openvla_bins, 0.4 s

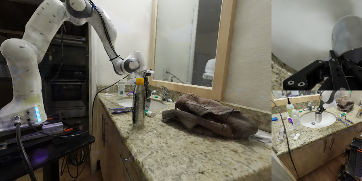R 87 70 956, 26 94 20, -38 -9 92, 8. Camera 219, 4 -99 -14

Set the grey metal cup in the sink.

139 152 136 128 128 128 0
